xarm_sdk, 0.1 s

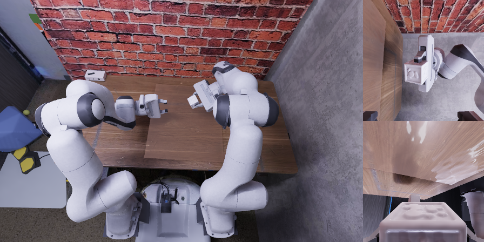R 550 -137 197, -31 87 -38, -94 -34 -2, 52. L 506 36 205, 6 -100 1, -1 1 100, 77. Camera -125 -31 1111, 51 -2 -86, -1 -100 2
right.set_servo_cartesian([549.9, -136.7, 196.7, -177.2, 67.8, -67.3])
right.set_gripper_position(568)
left.set_servo_cartesian([505.9, 36.3, 205.3, 89.4, -0.6, 3.5])
left.set_gripper_position(841)

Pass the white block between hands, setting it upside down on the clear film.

right.set_servo_cartesian([574.3, -166.0, 199.9, -180.1, 53.2, -70.2])
right.set_gripper_position(511)
left.set_servo_cartesian([493.1, 42.1, 209.3, 90.0, 0.1, 2.1])
left.set_gripper_position(847)
